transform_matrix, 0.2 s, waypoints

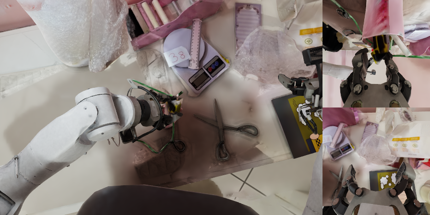R 539 -340 161, 74 24 -63, 32 -95 2, 120. L 401 -5 136, 30 -62 -72, 89 45 -1, 43. Camera 188 -3 1013, 23 3 -97, 12 -99 0
right matrix: 0.595 0.319 0.738 0.539 0.216 -0.947 0.236 -0.340 0.774 0.019 -0.633 0.161; gripper: 0.120
left matrix: -0.331 0.894 0.303 0.401 0.643 0.449 -0.621 -0.005 -0.691 -0.011 -0.723 0.136; gripper: 0.043

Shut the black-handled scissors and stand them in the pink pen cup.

right matrix: 0.624 0.402 0.670 0.511 0.308 -0.915 0.262 -0.323 0.718 0.043 -0.694 0.153
left matrix: -0.333 0.893 0.302 0.400 0.643 0.450 -0.620 -0.004 -0.690 -0.012 -0.724 0.135; gripper: 0.050
